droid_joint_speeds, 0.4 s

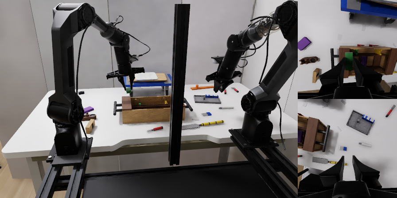R joints 8 67 -33 1 40 -8, 229 -270 132, 32 8 -94, 26 -97 0, 22. L joints -31 101 -67 0 48 -35, 317 115 127, 18 -11 -98, 5 -99 12, 21. Camera -617 126 475, 91 -10 -40, -11 -99 0

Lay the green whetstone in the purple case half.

[0.00, 0.00, 0.00, 0.00, 0.00, 0.00, 0.78, -0.30, 0.06, 0.07, 0.01, -0.15, -0.28, 1.00]
